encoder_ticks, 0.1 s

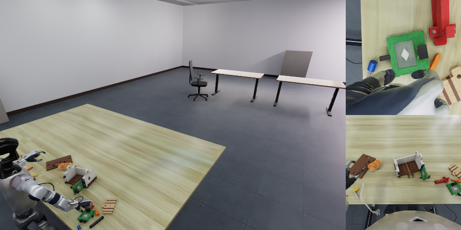R joints -51 -107 110 -3 -8 -8 -32, 185 -346 83, -2 7 -100, 100 9 -2, 22, tips -4 77 134, -2 113 132, -11 81 87, -26 81 86, -39 85 77. L joints 52 85 2 -41 6 26 62, 240 250 214, 76 -24 -60, 64 16 75, 43, tips 0 70 136, -1 127 135, 12 82 88, 27 82 88, 40 85 79. Camera -206 -1270 1109, 76 50 -41, 55 -84 0
1472,834,3300,2012,1959,1952,1681,22,-4,77,134,-2,113,132,-11,81,87,-26,81,86,-39,85,77,2637,3019,2069,1582,2116,2341,2757,43,0,70,136,-1,127,135,12,82,88,27,82,88,40,85,79

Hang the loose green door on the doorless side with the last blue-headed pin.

1531,822,3357,1997,2045,1997,1594,20,-4,77,134,-2,113,132,-11,81,86,-26,81,86,-39,85,77,2637,3019,2069,1582,2116,2341,2757,46,0,70,136,-1,127,135,12,82,88,27,82,88,40,86,79
